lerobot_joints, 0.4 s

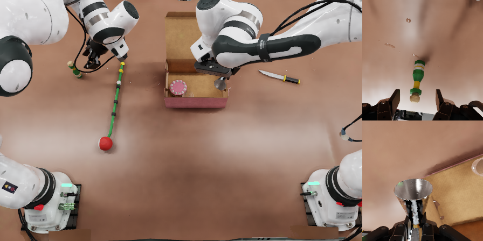R joints 0 28 53 -106 -29 105 -93, 402 -143 173, -8 -26 -96, 37 89 -27, 20. L joints -26 26 -2 -111 39 106 28, 518 430 118, -6 68 -73, -98 -17 -8, 60. Camera -121 20 1020, 37 1 -93, -1 -100 -1
{"right_j1.pos": -0.2, "right_j2.pos": 27.8, "right_j3.pos": 53.2, "right_j4.pos": -106.1, "right_j5.pos": -28.8, "right_j6.pos": 105.4, "right_j7.pos": -92.5, "right_grip.pos": 23, "left_j1.pos": -25.5, "left_j2.pos": 26.0, "left_j3.pos": -2.5, "left_j4.pos": -110.8, "left_j5.pos": 38.6, "left_j6.pos": 105.7, "left_j7.pos": 28.2, "left_grip.pos": 67}

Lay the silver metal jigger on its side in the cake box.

{"right_j1.pos": 17.9, "right_j2.pos": 35.7, "right_j3.pos": 43.8, "right_j4.pos": -95.8, "right_j5.pos": -42.7, "right_j6.pos": 100.5, "right_j7.pos": -78.2, "right_grip.pos": 0, "left_j1.pos": -23.7, "left_j2.pos": 28.5, "left_j3.pos": -1.2, "left_j4.pos": -116.1, "left_j5.pos": 45.8, "left_j6.pos": 113.3, "left_j7.pos": 32.9, "left_grip.pos": 66}
